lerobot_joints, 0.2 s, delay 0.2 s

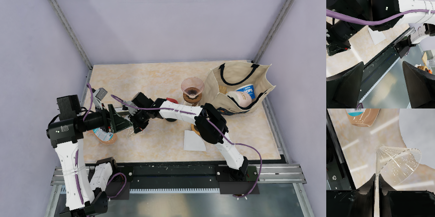R joints 59 129 104 -29 -26 8, 208 198 78, -12 69 -71, 83 -32 -45, 4. L joints 14 48 75 -81 61 6, 136 189 328, 49 -78 -40, -46 -61 64, 70. Camera -172 16 942, 51 4 -86, 0 -100 -4
{"right_j1.pos": 59.2, "right_j2.pos": 128.6, "right_j3.pos": 104.2, "right_j4.pos": -28.8, "right_j5.pos": -26.4, "right_j6.pos": 7.8, "right_grip.pos": 5, "left_j1.pos": 13.6, "left_j2.pos": 47.9, "left_j3.pos": 75.1, "left_j4.pos": -80.8, "left_j5.pos": 60.7, "left_j6.pos": 6.3, "left_grip.pos": 80}

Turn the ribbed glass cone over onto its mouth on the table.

{"right_j1.pos": 57.6, "right_j2.pos": 117.2, "right_j3.pos": 90.1, "right_j4.pos": -20.8, "right_j5.pos": -29.5, "right_j6.pos": 9.1, "right_grip.pos": 0, "left_j1.pos": 12.9, "left_j2.pos": 44.8, "left_j3.pos": 55.8, "left_j4.pos": -65.7, "left_j5.pos": 67.3, "left_j6.pos": 0.7, "left_grip.pos": 80}
